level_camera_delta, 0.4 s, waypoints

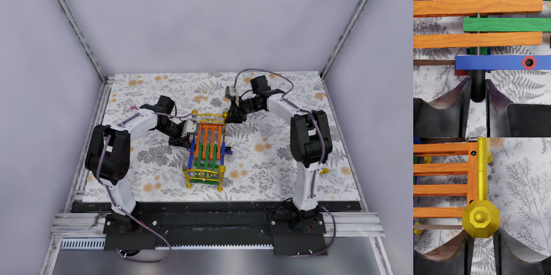R 71 844 590, -88 47 4, 8 6 100, 19. L -96 883 490, 70 71 -8, -12 0 -99, 15. Camera 949, -2 86 51, 100 2 0

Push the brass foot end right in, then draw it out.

R503507514506503497499 L501500499500501500485
